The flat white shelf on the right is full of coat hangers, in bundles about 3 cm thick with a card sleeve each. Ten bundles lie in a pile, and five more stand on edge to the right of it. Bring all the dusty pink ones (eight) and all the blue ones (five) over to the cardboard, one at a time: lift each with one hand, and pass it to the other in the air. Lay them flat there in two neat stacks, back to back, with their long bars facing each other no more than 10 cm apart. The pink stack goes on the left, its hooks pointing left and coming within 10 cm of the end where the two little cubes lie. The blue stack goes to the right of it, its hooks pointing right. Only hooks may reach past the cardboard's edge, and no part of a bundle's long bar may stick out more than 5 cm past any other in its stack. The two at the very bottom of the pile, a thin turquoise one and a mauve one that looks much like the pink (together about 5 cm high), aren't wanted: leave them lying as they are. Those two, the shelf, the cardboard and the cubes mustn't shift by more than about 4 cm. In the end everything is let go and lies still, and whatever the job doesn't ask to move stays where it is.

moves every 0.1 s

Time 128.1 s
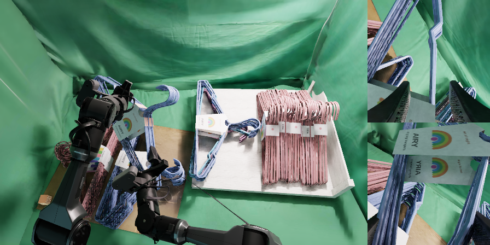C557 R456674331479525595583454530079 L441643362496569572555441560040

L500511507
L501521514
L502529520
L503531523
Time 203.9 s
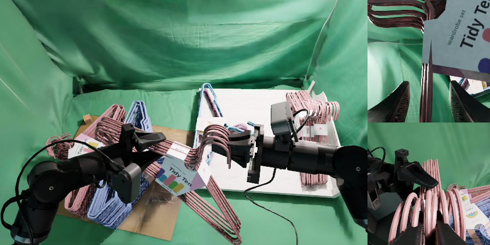C557 R507610303403516520525546585009 L477617308577541548475590463040

L501502501
L501502501
hold
L500501500499499500460
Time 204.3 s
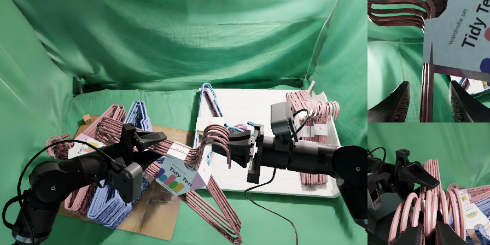C557 R507610303403516520525546585009 L477617309577541549475590463040

L500500499499500501460
L499500500500500501476
L500497500501500500486
L500497500501500500486
L500497500501500500486
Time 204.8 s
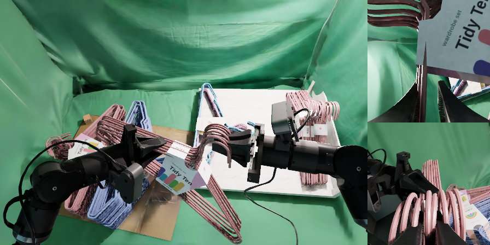C557 R507609303403515521526546585009 L477618309577542548475589462016

L500498500
L500498500
R499501500500500500538 L500498500
R499501500500500500538 L500498500
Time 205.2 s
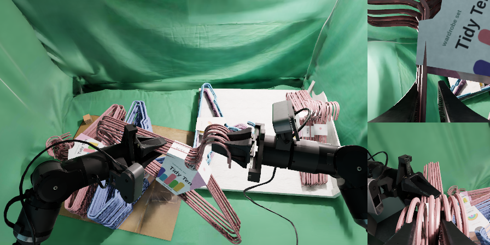C557 R507608303403513521525547585028 L477619309576544548473588462016

R500503500500500499528 L499497500
R500509499501500496508 L500492499501499497490
R499509499501499496500 L500491498501499496490
R499509499500499497500 L500491498501499496490
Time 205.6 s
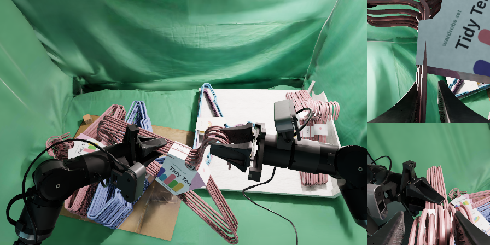C557 R507607303403512521525547584046 L477620309575545547471588462016

R500508500 L500492498501499496490
R508508498500500497500 L500491498501499496490
R516506496500500497500 L500491497501500497490
R529502494501504500500 L494496501499497497490
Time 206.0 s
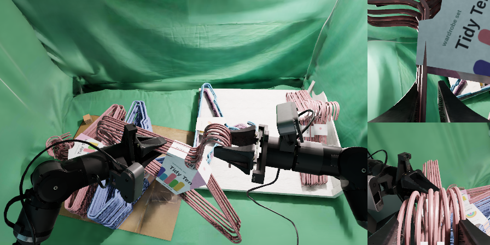C557 R510609303404515522527547584046 L477618309577543548474589462016

R537499492502508503500 L488500504497493497490
R530494491501510502486 L479504509493487495490
R520489490500511499486 L471508514490482493490
R514491496498512497493 L466512518489480493490
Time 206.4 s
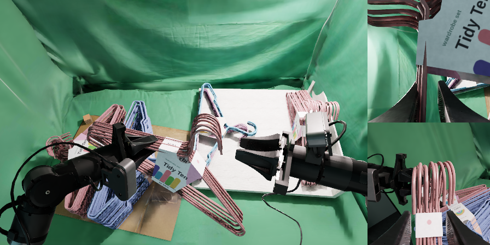C557 R519608299406515532535545582033 L471618311573541555486587453016

R514495503496515495500 L463513519489478493490
R514500510496516494500 L463514519489478493490
R514504513496516494500 L463514518489478492490
R515507517496516494500 L463516517489478492490
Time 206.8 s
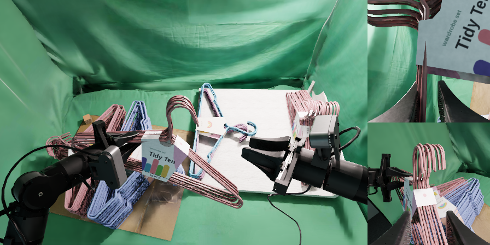C557 R523609300413524543549545574032 L461621315563542565503582443016

R515509519496516495500 L463516516489478492490
R516511521496516495500 L462517516489478491490
R516512522496516494500 L462518515489478491490
R517514524496516494500 L461519514489478491490
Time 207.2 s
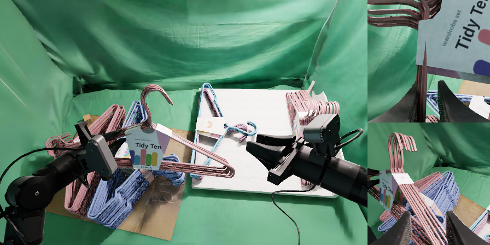C557 R529615306425535556566544561032 L448626320549545574528572437016

R517515525496516494500 L462519513489478491490
R517516527497516494500 L461520513489478491490
R517519529496515494500 L460520513489478491490
R517522530496515493500 L459521512490478491490
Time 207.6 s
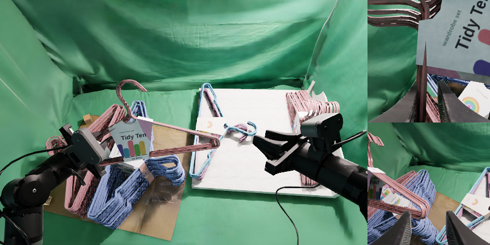C557 R534619311438542566578540548032 L437631324536550579550561439016

R516524530496515493500 L459523512489478490490
R516525531496516493500 L459525512489478490490
R517525531496516493500 L458526512489478490490
R517525531496516493500 L457526511489478490490
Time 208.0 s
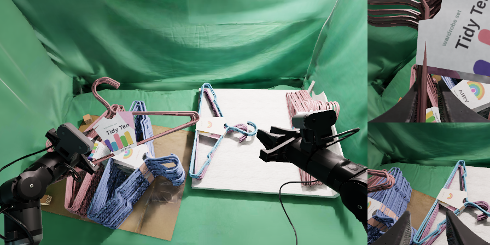C557 R540628319453551572588534533032 L425636327522554581570549448016

R517526531496516493500 L456527511489478490490
R517525530497515493500 L455527510489478490490
R516524529497515493500 L455528508489478490490
R510517522499510496500 L468521505492485493490
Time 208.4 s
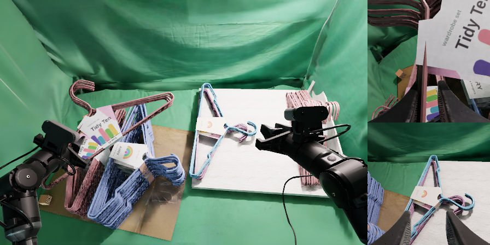C557 R546636326470559575595527517032 L412643330510561579586535462016

R510517521499511496500 L469521504493485493490
R511520523499512495500 L465522504492483493490
R508516519499509496500 L472519503493487494490
R510519521499510495500 L468522502493485493490
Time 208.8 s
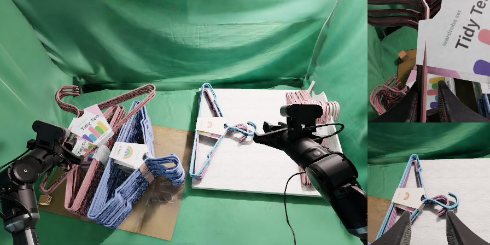C557 R550641330482562577597522505032 L404649331503566575593526474016

R511521523499511494500 L465523501493483493490
R508517519499509496500 L473518501494487494490
R509520520499509495500 L471522500493485493490
R510522521499510494500 L470525499492484492490
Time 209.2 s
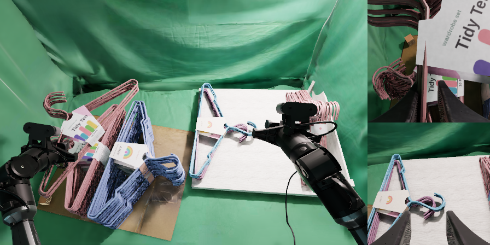C557 R553647335494564577599516494032 L396654332497570571598516488016

R507518517499508496500 L476520499494487494490
R508519517499509496500 L478522498494487494490
R508519517500508495500 L480522497494488494490
R509520517499509495500 L481523496494488493490
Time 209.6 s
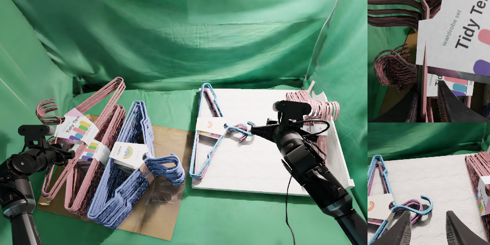C557 R557653340505565576598511484032 L390660332494574567600507501016

R506515513499506496500 L486519496495492496490
R504513511500505497500 L490517496495493497490
R504513509500505497500 L494516496495494497490
R505513509499505497500 L494516496495494497490
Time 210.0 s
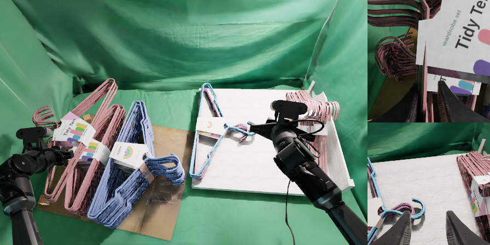C557 R558656342511565575597507479032 L387664331492577563599502510016

R504512508499504498500 L496516497495495497490
R504512507499504498500 L496515497496496497490
R505512507499504498500 L497514497496497498490
R505512507499504497500 L497513497496497498490
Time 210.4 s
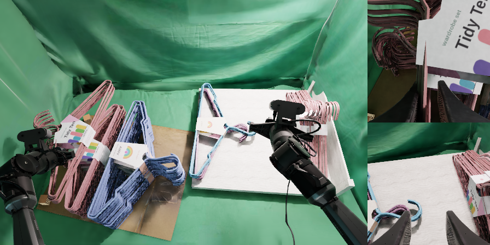C557 R559658344515565575597506476032 L387667331492579561599498515016

R504511507499504497500 L497512497496497498490
R503508505499503498500 L497510497497498500490
R502506503 L497507497497500501490
R502505502 L497506498497501502490
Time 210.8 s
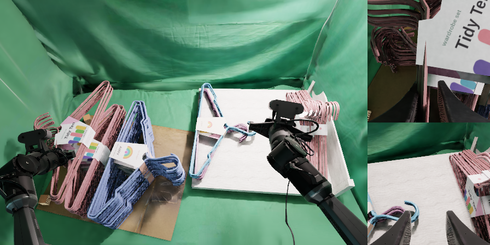C557 R560660345517565574596505473032 L387669331493580559598496518016

R501504502 L498505498497501502490
R501504502 L498504498498501502490
R501504502 L498504498
R501502501 L498503498
